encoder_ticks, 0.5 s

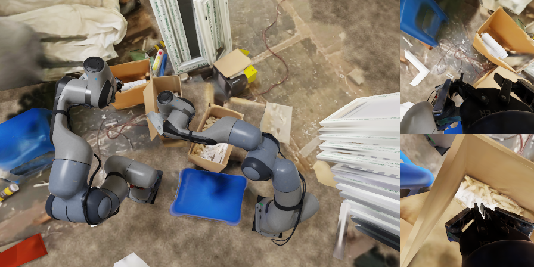R joints 41 46 35 -70 -24 110 115, 318 293 200, -2 4 -100, 63 78 2, 14. L joints -5 -45 20 -138 24 99 118, 315 563 410, 4 19 -98, 94 -35 -3, 87. Camera -52 33 1444, 27 7 -96, 24 -97 0
2519,2571,2451,1251,1770,3298,3354,14,1987,1537,2278,473,2322,3172,3387,87

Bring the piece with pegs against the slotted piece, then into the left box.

2525,2585,2440,1241,1769,3324,3365,0,1987,1537,2278,473,2322,3172,3387,88
